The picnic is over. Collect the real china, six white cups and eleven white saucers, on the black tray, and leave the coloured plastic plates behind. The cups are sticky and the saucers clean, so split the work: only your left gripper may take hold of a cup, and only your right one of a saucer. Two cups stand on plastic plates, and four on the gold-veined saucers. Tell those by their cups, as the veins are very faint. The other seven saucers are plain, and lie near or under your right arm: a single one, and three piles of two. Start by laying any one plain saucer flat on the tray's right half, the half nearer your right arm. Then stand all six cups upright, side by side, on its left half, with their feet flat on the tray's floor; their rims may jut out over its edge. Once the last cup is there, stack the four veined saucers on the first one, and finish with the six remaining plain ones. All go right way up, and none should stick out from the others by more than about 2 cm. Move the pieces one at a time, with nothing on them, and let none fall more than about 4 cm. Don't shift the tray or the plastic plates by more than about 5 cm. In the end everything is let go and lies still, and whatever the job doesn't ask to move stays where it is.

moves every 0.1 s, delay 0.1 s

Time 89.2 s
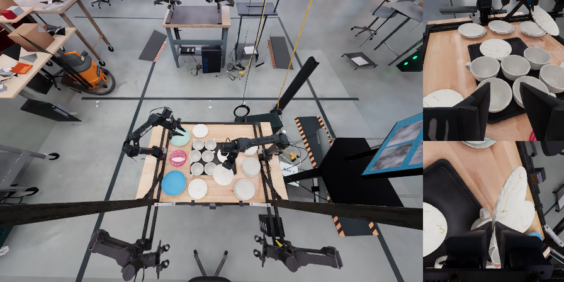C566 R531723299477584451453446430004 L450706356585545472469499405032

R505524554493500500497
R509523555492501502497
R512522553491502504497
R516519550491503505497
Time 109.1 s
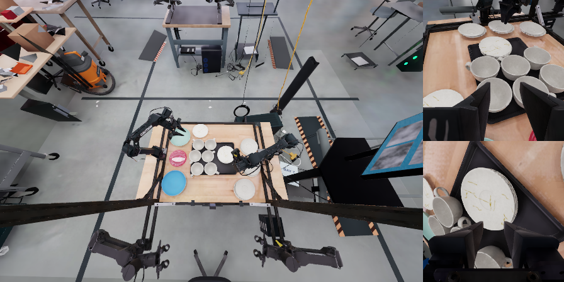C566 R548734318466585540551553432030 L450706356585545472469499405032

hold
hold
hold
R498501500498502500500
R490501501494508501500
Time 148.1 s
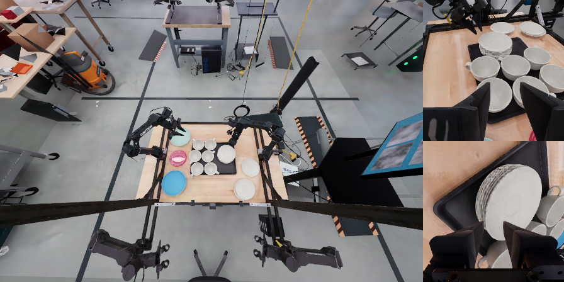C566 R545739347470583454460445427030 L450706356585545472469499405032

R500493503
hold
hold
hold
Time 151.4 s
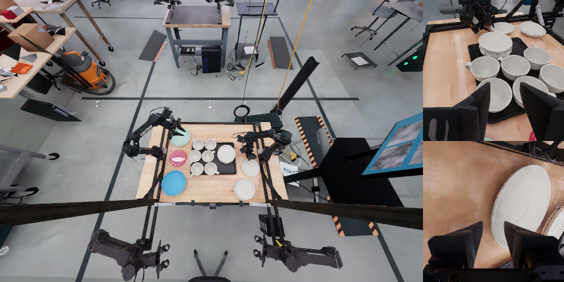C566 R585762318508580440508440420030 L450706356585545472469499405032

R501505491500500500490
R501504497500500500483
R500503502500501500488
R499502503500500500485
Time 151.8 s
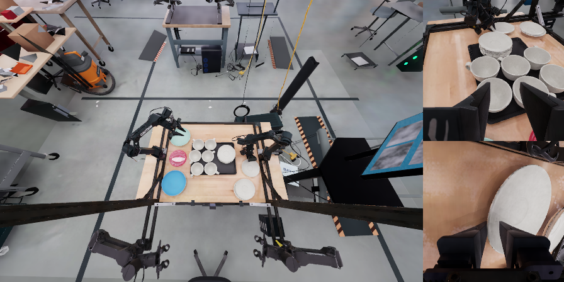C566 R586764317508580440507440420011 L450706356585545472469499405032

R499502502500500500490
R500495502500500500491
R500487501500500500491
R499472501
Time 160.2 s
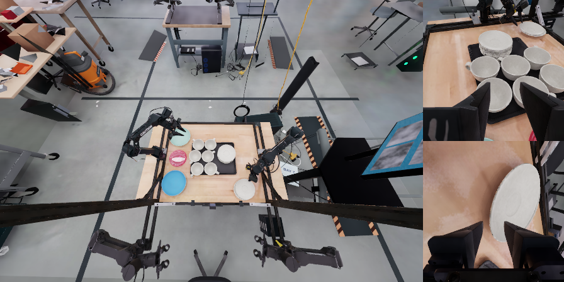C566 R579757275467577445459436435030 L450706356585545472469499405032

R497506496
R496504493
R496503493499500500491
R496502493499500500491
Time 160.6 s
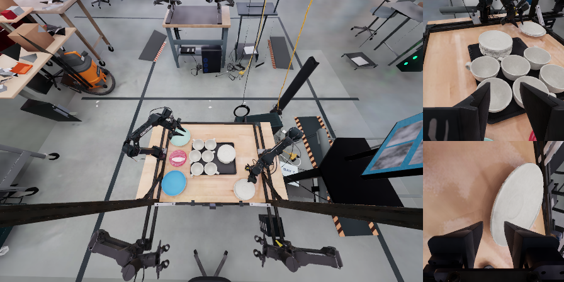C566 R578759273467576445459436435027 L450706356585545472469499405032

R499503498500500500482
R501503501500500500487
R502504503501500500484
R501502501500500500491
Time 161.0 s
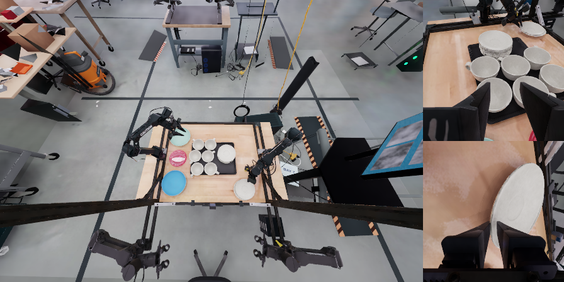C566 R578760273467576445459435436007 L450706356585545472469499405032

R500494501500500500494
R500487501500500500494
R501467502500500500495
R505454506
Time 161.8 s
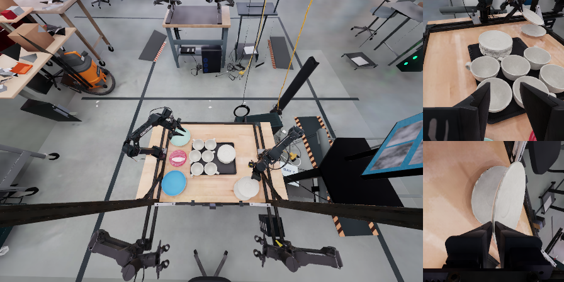C566 R580733277467577446458436435003 L450706356585545472469499405032

R505446507
R505446507
R503467505
R501489501
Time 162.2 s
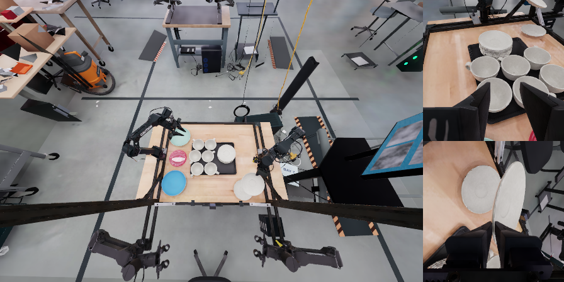C566 R581714280467577445458436436003 L450706356585545472469499405032

hold
hold
hold
R497501501500502500498
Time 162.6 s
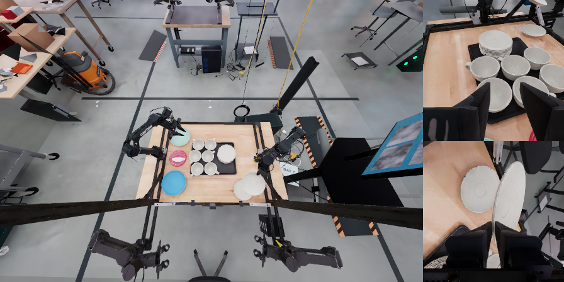C566 R582714279467577445459436435003 L450706356585545472469499405032

R492506504501506500498
R484511507503513499498
R478517512504520499498
R473519517504525500498
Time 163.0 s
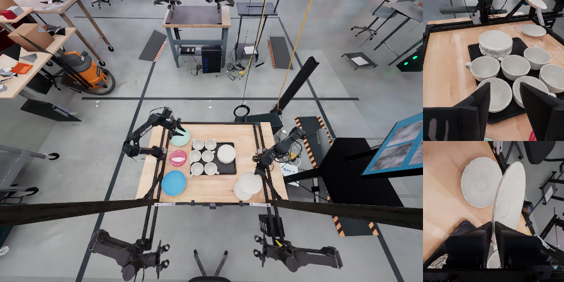C566 R576718282459579454448439441003 L450706356585545472469499405032

R469521521504530501498
R468522526503534502498
R469522530502536504498
R471520534502537506498
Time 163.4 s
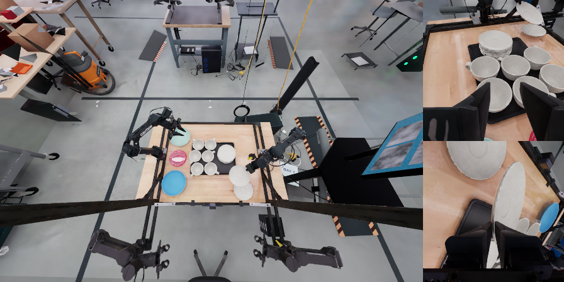C566 R564727292442579480428439466003 L450706356585545472469499405032

R474518536501537508498
R478515537501537511498
R483512536500535513498
R487507534499532515498
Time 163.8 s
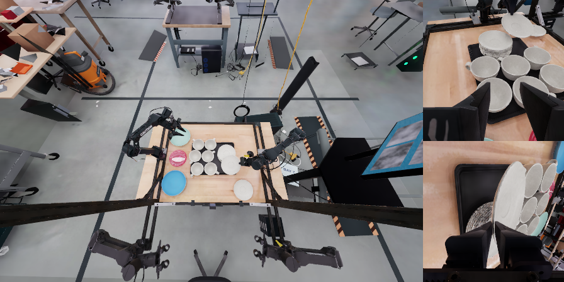C566 R554733307430570515430429503003 L450706356585545472469499405032

R491505532499528515498
R494503528500524514498
R497501523500519512498
R499499517500514509498
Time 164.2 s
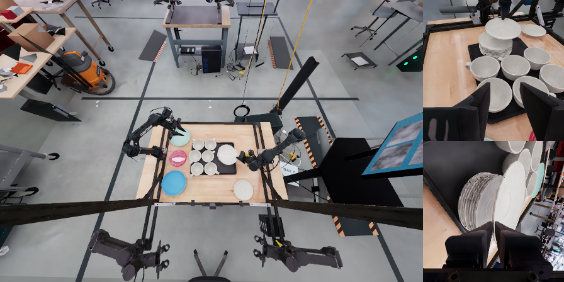C566 R552735319427556540450417524003 L450706356585545472469499405032

R500500509500508506498
R500500504500503503498
hold
hold
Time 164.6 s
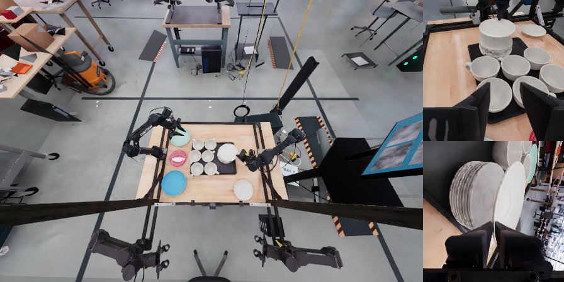C566 R551735321427552545456415527003 L450706356585545472469499405032

hold
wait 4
R498507502
R496514504499500499498
R496518505
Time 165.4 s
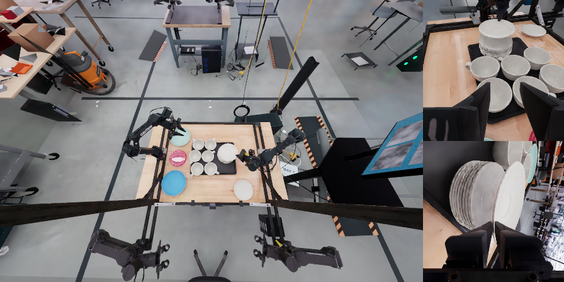C566 R551737322427552545456415528003 L450706356585545472469499405032

R496518505
R496516503
R496513502
R498509501
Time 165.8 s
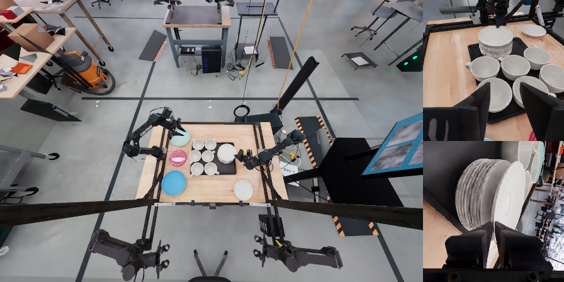C566 R549744323428553544455415528003 L450706356585545472469499405032

R500506501
R500502501496500492514
R498499500492499485507
R498498501489500482510
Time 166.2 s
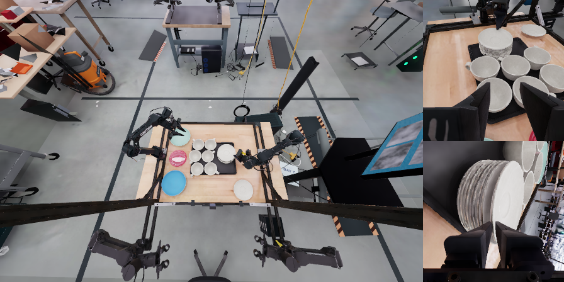C566 R549745324434562541447422532012 L450706356585545472469499405032

R499498501490500483500
R501496499490500484508
R504495498490499483505
R506492496493500489509
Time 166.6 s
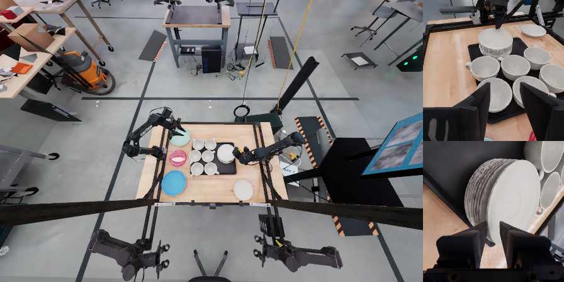C566 R550743324450581532431441543019 L450706356585545472469499405032

R509489494497500496507
R509480494500500500508
R508471496500500500505
R504480498
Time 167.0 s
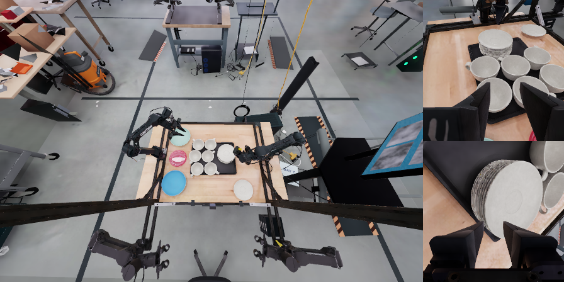C566 R553735321453583530430444544029 L450706356585545472469499405032

R502494499
hold
hold
hold
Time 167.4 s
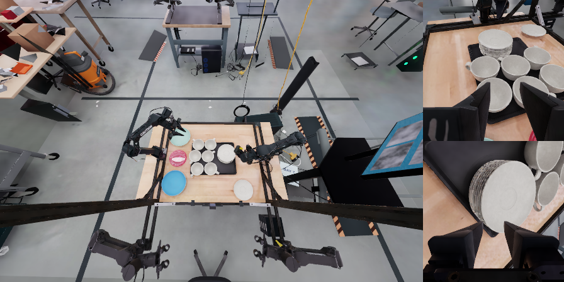C566 R553734321453583530429444544030 L450706356585545472469499405032

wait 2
R500503496500497499500
R500508483500488499500
R502515466499476498500
R507521452498466498500
R513524443498458499500
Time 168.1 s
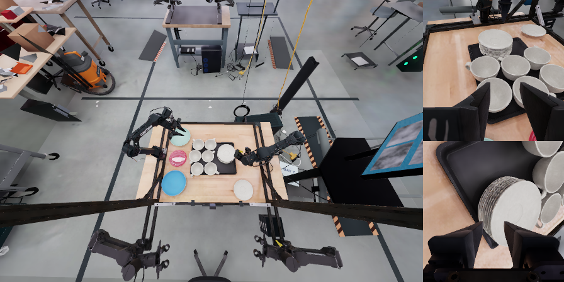C566 R554739310449585514418447522030 L450706356585545472469499405032

R521526437498452500500
R528524437499449502500
R535522442499451503500
R539520450498454504500
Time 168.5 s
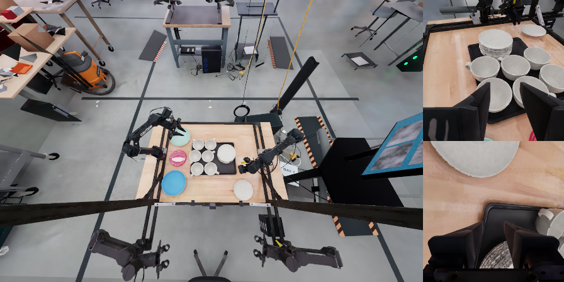C566 R565750285451584477423446466030 L450706356585545472469499405032

R537516460498460505500
R531510472498469504500
R520506484499481503500
R508502494499492501500
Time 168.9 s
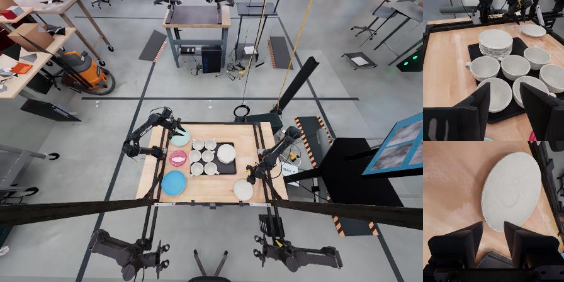C566 R578755273463581455447442438030 L450706356585545472469499405032

hold
hold
hold
hold
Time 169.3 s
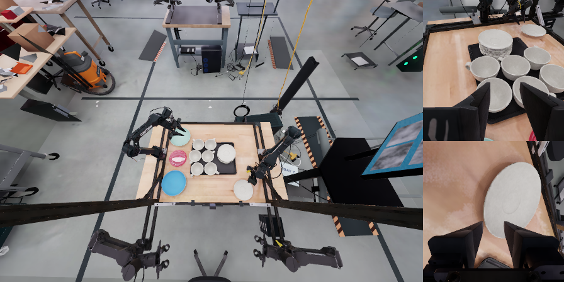C566 R578755273463581454448441438030 L450706356585545472469499405032

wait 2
R500506500
R500513500
R500516500
R499515499
R496511495
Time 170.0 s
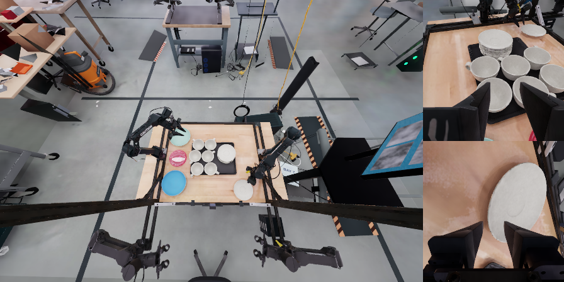C566 R578760272463581454449441438030 L450706356585545472469499405032

R493509492
R493506491500500500490
R494506492500500500490
R498505497500500500483
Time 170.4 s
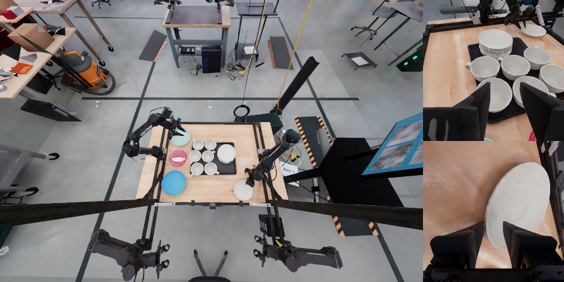C566 R576763269464581454449441437021 L450706356585545472469499405032

R501504502500501500488
R502503503500501500485
R502503502500500500490
R501495502500500500491
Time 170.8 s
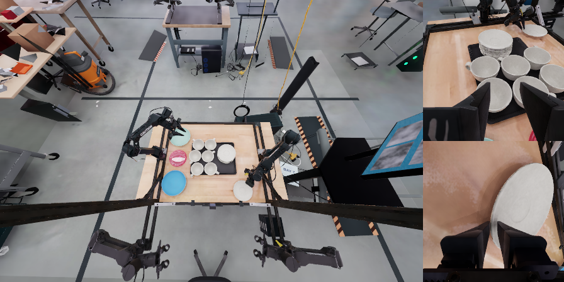C566 R576764269463580454449441438010 L450706356585545472469499405032

R501487502500500500491
R502468504
R506454508501500499493
R506446508501500500495
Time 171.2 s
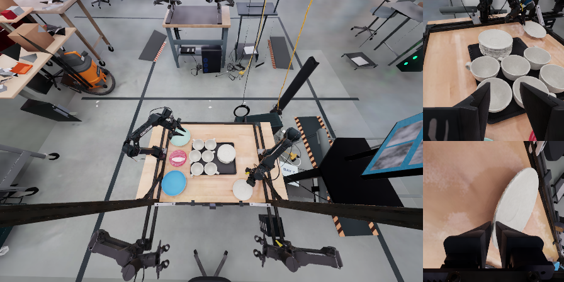C566 R577752271463581454448441438004 L450706356585545472469499405032

R507446508
R505444506
R505444507
R506444507
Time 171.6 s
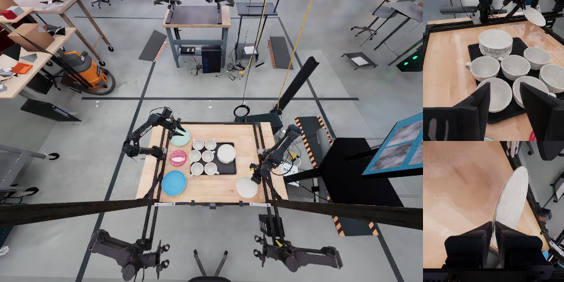C566 R579730274463581455448442438004 L450706356585545472469499405032

R505444507
R504468504
R501489502
hold
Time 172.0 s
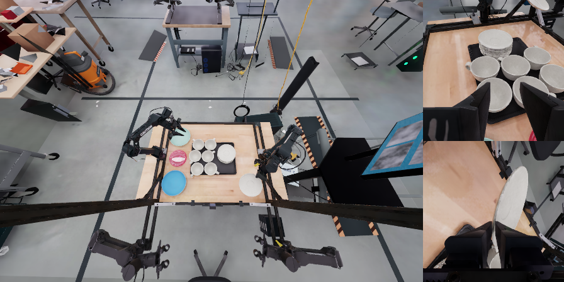C566 R580716276463581455448441438004 L450706356585545472469499405032

hold
hold
R497501501500502500497
R490505505500508501497
R480512511501517501497
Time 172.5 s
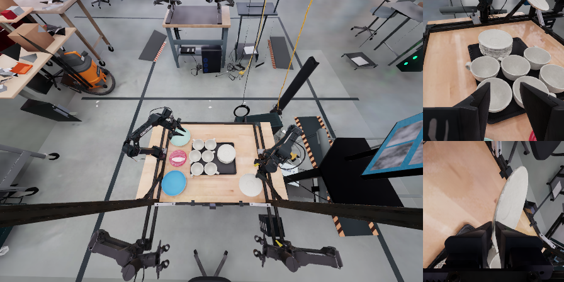C566 R579717276461581456446441439004 L450706356585545472469499405032

R470517519502526503497
R465520527502532504497
R463521534502536506497
R464520540501539508497
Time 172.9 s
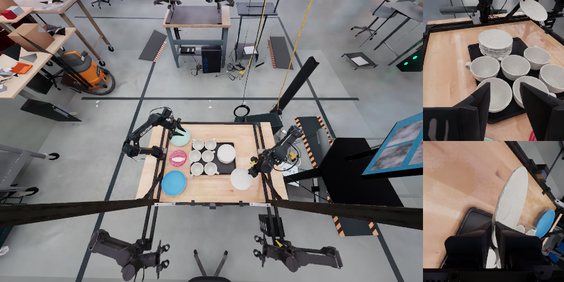C566 R566725286443579479429439464004 L450706356585545472469499405032

R467518544500541511497
R473516548500540513497
R479513549500538514497
R485510547499535515497
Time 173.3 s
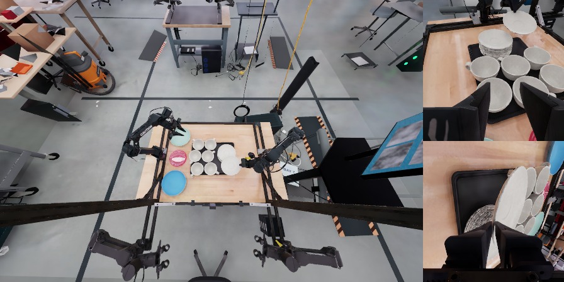C566 R554731305428568516432427504004 L450706356585545472469499405032

R491507543499531515497
R495504536499525514497
R498502527500519511497
R500501516500511506497
